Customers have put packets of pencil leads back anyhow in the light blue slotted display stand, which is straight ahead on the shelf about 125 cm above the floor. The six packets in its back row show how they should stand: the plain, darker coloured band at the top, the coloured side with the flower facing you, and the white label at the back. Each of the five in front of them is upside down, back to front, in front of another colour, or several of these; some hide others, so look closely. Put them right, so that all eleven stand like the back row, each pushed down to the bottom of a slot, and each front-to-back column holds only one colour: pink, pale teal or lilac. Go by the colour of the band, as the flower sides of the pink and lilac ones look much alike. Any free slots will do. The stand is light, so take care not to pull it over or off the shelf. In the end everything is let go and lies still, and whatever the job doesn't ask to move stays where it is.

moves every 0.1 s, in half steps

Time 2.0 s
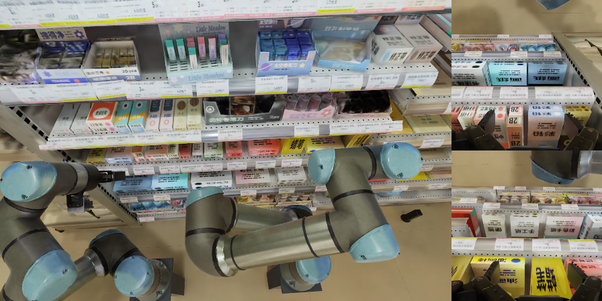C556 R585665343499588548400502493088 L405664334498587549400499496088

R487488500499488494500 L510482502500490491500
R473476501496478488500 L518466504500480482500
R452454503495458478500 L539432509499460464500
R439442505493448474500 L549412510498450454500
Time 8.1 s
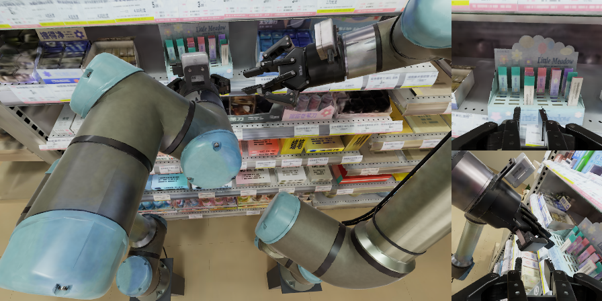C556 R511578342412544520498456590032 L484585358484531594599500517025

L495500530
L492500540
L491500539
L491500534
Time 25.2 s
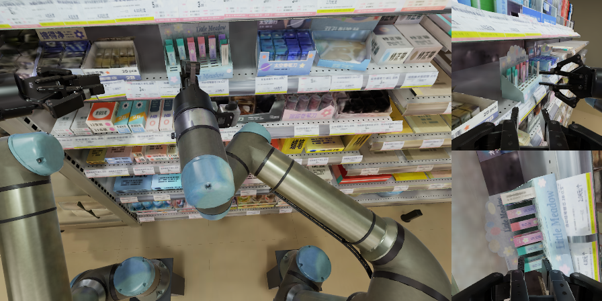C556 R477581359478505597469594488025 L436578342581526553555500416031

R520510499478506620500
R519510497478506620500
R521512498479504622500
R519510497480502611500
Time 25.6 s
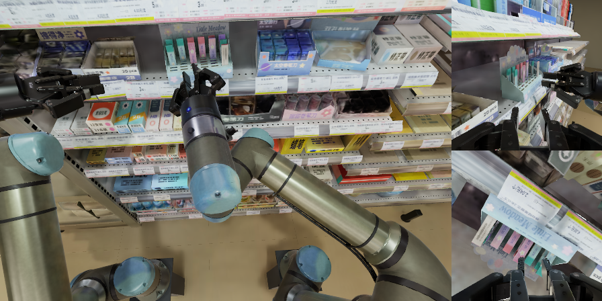C556 R480583358478502598413544480025 L436578342581526553555500416031

R517510498483502600500
R512506498487502570500
R509506500491502550500
R504502500496500522500
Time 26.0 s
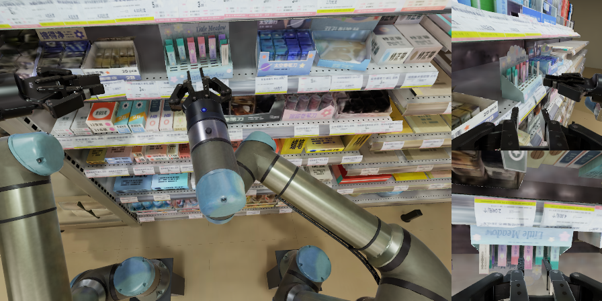C556 R482584358478500598402502478025 L436578342581526553555500416031

R503502501498500510500
hold
hold
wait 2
R497500520500502500500
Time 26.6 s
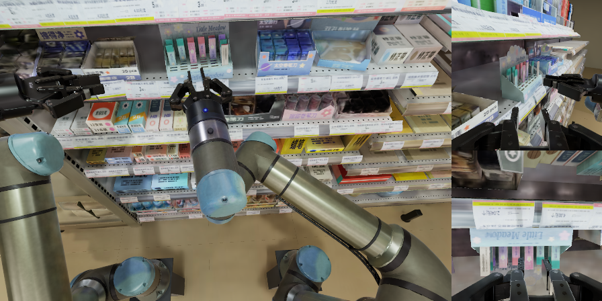C556 R483584358478500598402500478025 L436578342581526553555500416031

R493500538500504500500
R488500563500508500500
R487498568500508500500
R489498565500506500500
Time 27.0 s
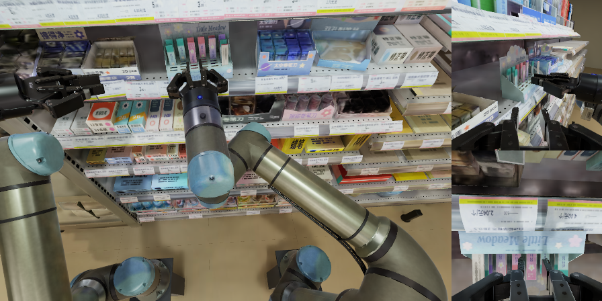C556 R481584368483500598402500483025 L436578342581526553555500416031

R491498552
R494500540
R492498536
R496498522
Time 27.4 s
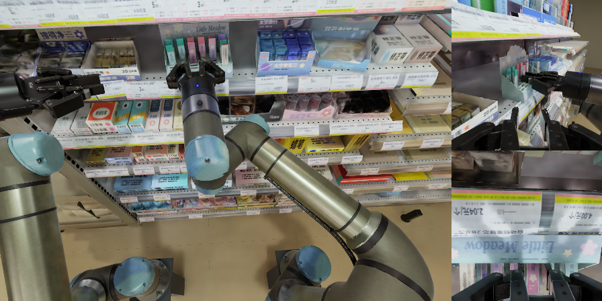C556 R480584376483500599401500483025 L436578342581526553555500416031

R498498510
R500500500500500500475
R499500498500500500475
R500500500500500500476
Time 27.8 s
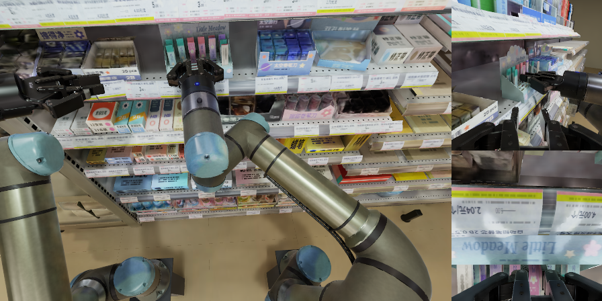C556 R480584376483500599401500483016 L436578342581526553555500416031

R500500500500500500484
R500500500500500500484
R500500500500500500484
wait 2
R500488500
R500476500
R500464500
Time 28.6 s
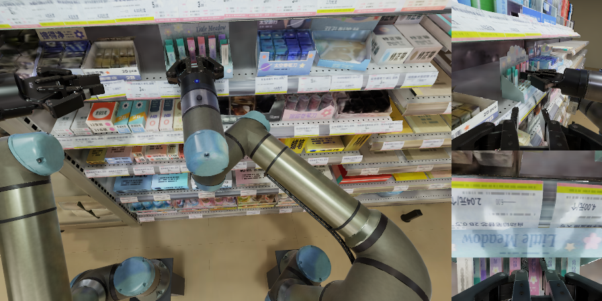C556 R480582376483500599401500483016 L436578342581526553555500416031

R498464501
R502472483
R505480466
R509492436502498495490
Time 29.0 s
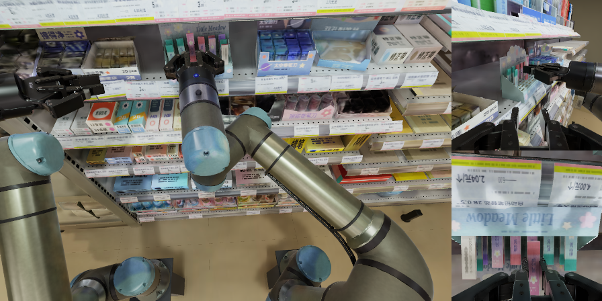C556 R480577372483500599401501483016 L436578342581526553555500416031

R511496419502496490490
R511502426509494448490
R507502444515494413490
R502504474521496382490
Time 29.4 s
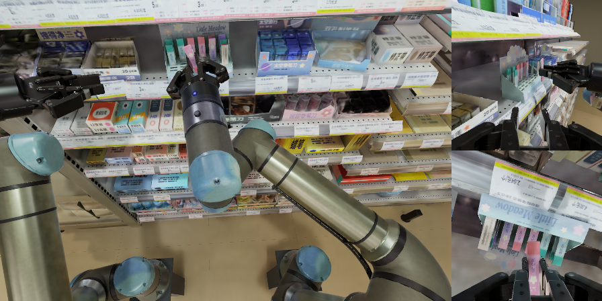C556 R482577361480501598409536481016 L436578342581526553555500416031

R500504484521498382490
R503506496522498380490
R502506495522498380490
R501506497521498378490
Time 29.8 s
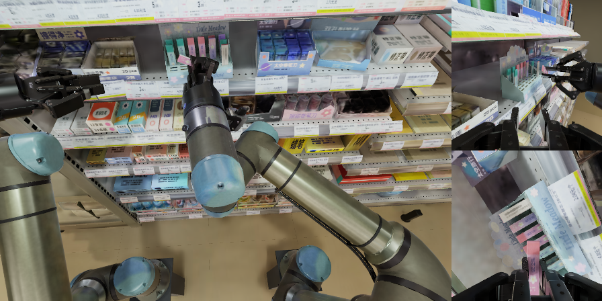C556 R482578359480502598460591490016 L436578342581526553555500416031

R501504497522498380490
R501504497521498378490
R502502495522496380490
R502504495519496379490
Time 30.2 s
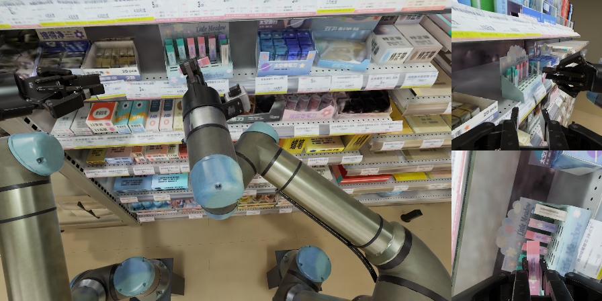C556 R482579359481504598535594503016 L436578342581526553555500416031

R502504495520496380490
R500504496519496379490
R503502496520496380490
R499504498516496390490
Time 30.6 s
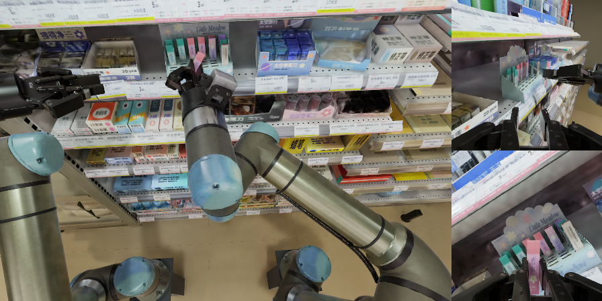C556 R483579358482506598585552512016 L436578342581526553555500416031

R501502497516496403490
R499502498511496431490
R500502500508498451490
R500502500502500478490
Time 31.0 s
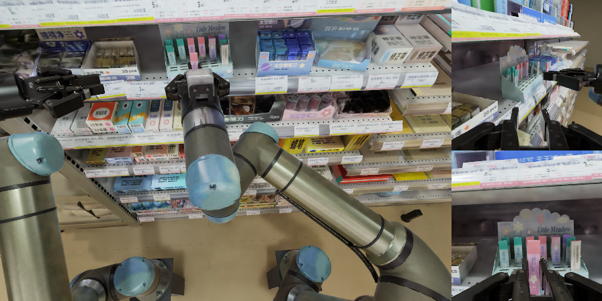C556 R483580358484507598599502516016 L436578342581526553555500416031

R500498500502500490490
hold
hold
hold
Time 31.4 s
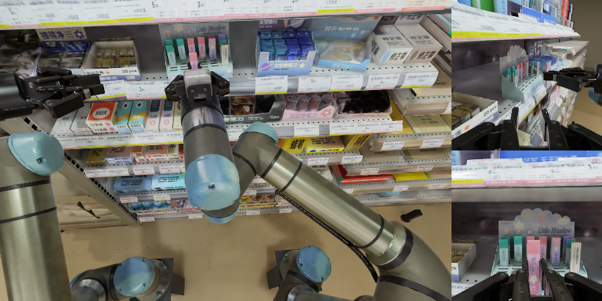C556 R483580358484507598599500516016 L436578342581526553555500416031

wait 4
R496494518507500505490
R493486538515500510490
R491486564521500518490
R490490575523498522490
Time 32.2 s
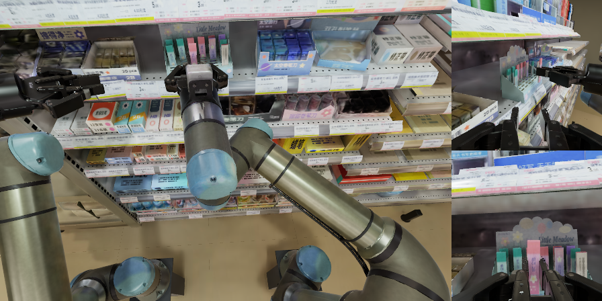C556 R482577365483497599598506517016 L436578342581526553555500416031

R491498573518498522490
R493502560515498519490
R495512537508500511490
R498518522506500506490
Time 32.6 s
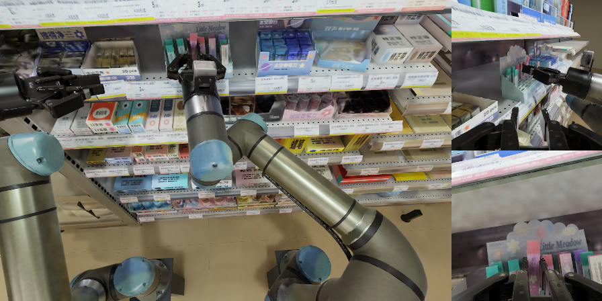C556 R481577375483486598597515519016 L436578342581526553555500416031

R498516505
R499512503
R500506500
R500506500
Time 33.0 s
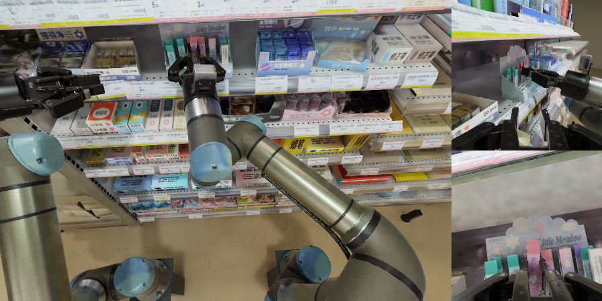C556 R480579376483486598597515519016 L436578342581526553555500416031

R501506497
R500504496
R502502495
R502502495
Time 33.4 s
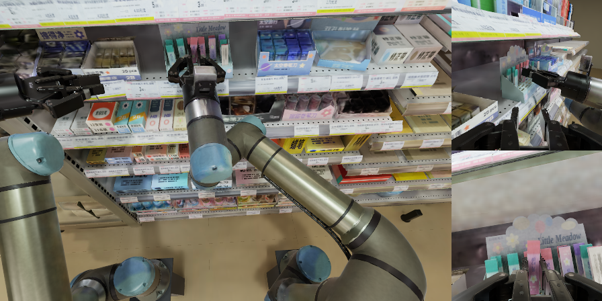C556 R481580375483486598597515519016 L436578342581526553555500416031

R504502498
R504502498
R503502501
R504502500
R501504502496500493490
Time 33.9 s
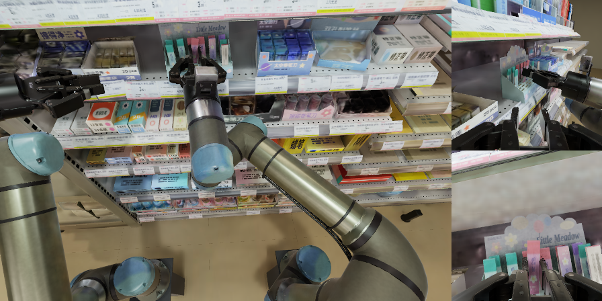C556 R481580375483486598597515519016 L436578342581526553555500416031

R496504502493502488490
R493504504487502480490
R491502505485502476490
R495502503489500483490
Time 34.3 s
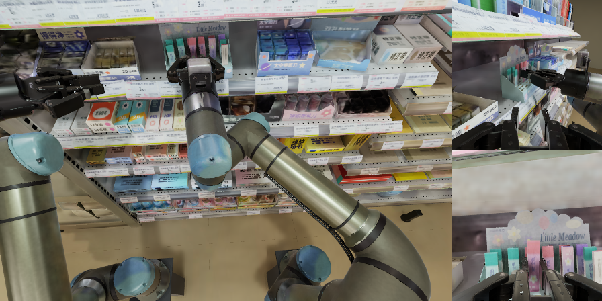C556 R480581376483494598598506517016 L436578342581526553555500416031

R497500499496500493490
hold
hold
R500504500499500498490
R500506500496500497490
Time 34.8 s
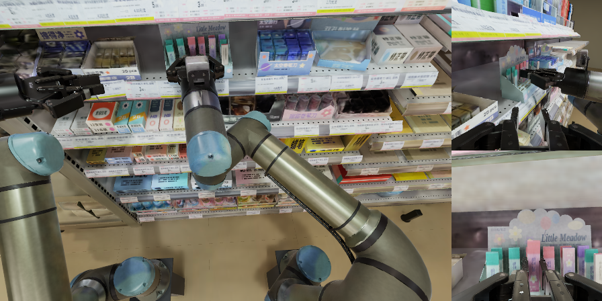C556 R480581376483496599599503517016 L436578342581526553555500416030

R498506501495500496490
R498504501495500496490
R500502500497500495490
R500504500
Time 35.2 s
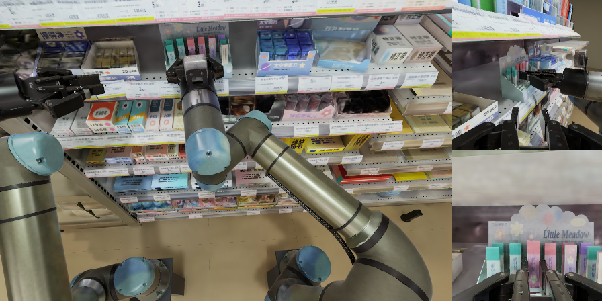C556 R479582377483500599599500517016 L436578342581526553555500416030

R501502497
R499504498
R500506500
R500506500
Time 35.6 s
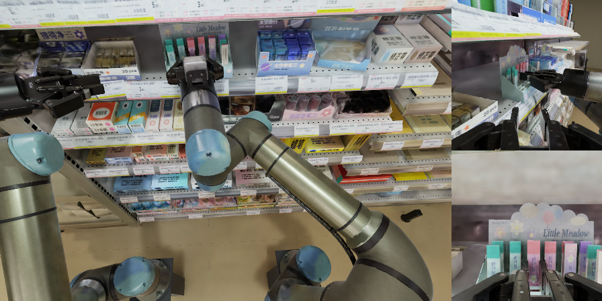C556 R479583376483500599599500517016 L436578342581526553555500416030

R500504500
R502504499
R502504499
R502506499
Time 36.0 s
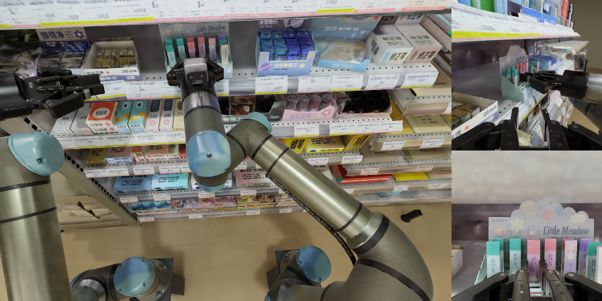C556 R479584376483500599599500517016 L436578342581526553555500416030

hold
hold
hold
hold
hold
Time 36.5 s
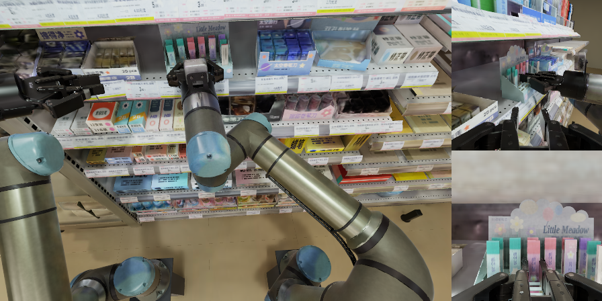C556 R480584376483500599599500517016 L436578342581526553555500416030

R500500500500500500514
R500500500500500500509
R500500500500500500509
hold
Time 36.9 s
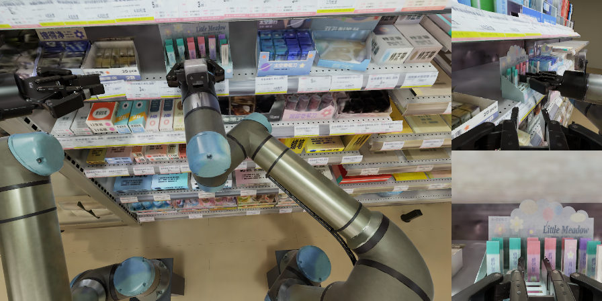C556 R480584376483500599599500517025 L436578342581526553555500416030

R502500483
R506498465
R511496435498500501507
R515496422498498501507
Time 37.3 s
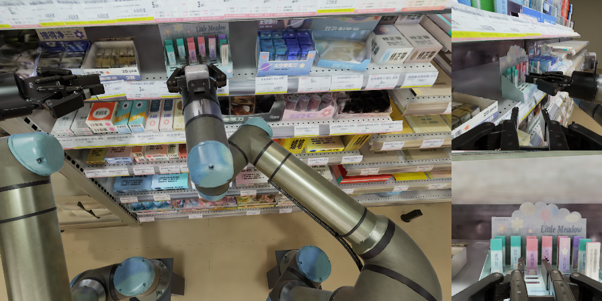C556 R481584369483500599599500517028 L436578342581526553555500416030

R531496431478484518507
R548496454461472532500
R564494471445466541500
R560496477445468536500
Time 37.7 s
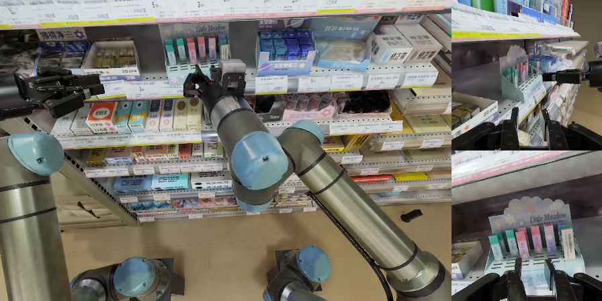C556 R489583361466519592593523530032 L436578342581526553555500416030

R558492478447474533500
R556492477451478531500
R554492474455480526500 L515502508498496501495
R554492474459482524500 L531502515496490505495
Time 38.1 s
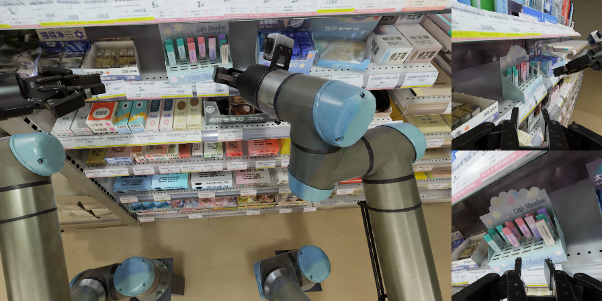C556 R499583356448538576582549531032 L437578343580527554556500417028

R549490474464484521500 L554502525493484508495
R546490476468486521500 L565500529492478511500
R536492479475490518500 L573498531493476508500
R531492481481492515500 L570498529493476508500
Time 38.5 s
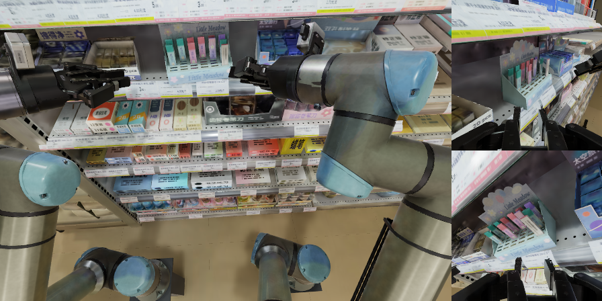C556 R507582353438544564573563527032 L447579348572534561565500424026

R523496483485494510500 L564498527494478506500
R522494486487494509500 L561498524495478507500
R518498488489494508500 L560498523496476505500
R519496490489494508500 L561498522496474505500
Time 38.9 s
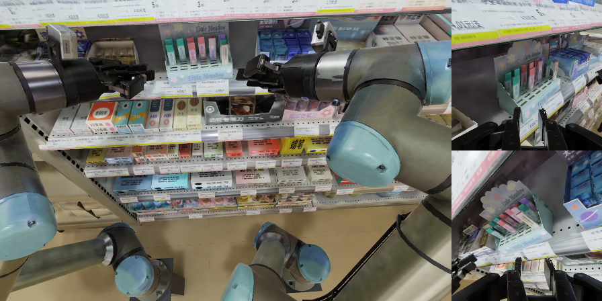C556 R511581349432546557567570523032 L460579354559540571577500436026

R518496488490496507500 L573498522496466502500
R521496489489496508500 L586498525498460501500
R524496485488494511500 L605494523501446497500
R526496484486492512500 L615496525504438498500
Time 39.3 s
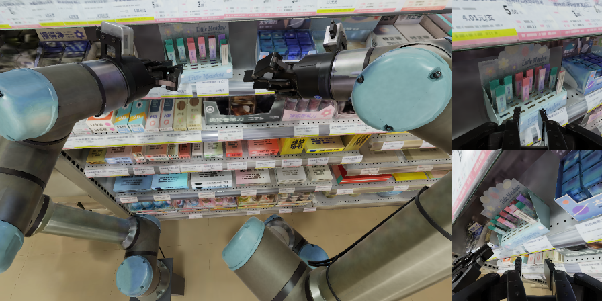C556 R514580347427546551562576520032 L476579358537541583591500459026

R537494471480490518500 L610496516507438496500
R547494464472488524500 L598498514510444497500
R564490450463482533500 L578500506510452497500
R569490443458478536500 L571500505510454497500
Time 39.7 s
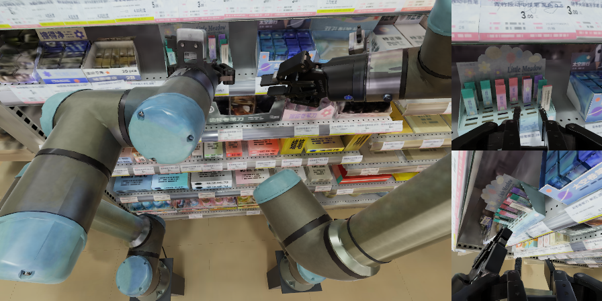C556 R523579339416541536547588510032 L493579361506536593600500493025

R558490451465482528500 L560500502509460500500
R540492465475488520500 L554498503509464500500
R517496484489494508500 L538500503505474502500
R508500494496498505500 L526500502504482498500
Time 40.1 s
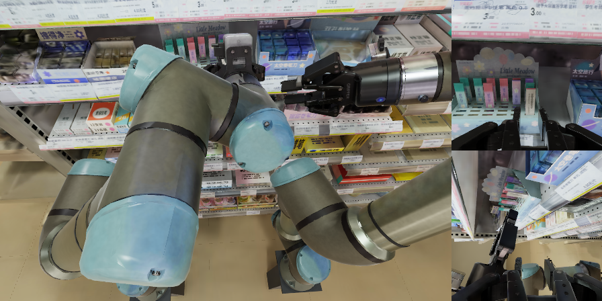C556 R530578334410536524537593500032 L502579361487531594599500514025

L512502501502492499500
L505500502
hold
hold
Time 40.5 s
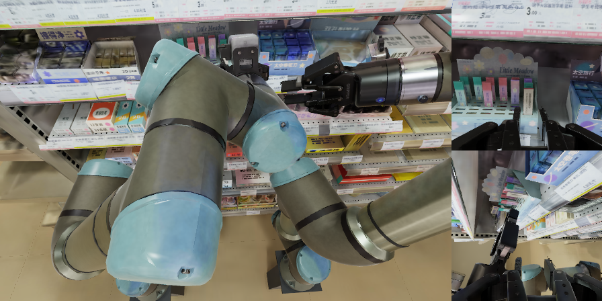C556 R530578334410536524537593500032 L503579361485531594599500516025

hold
L498500513
L496502527
L492502540
L489500544
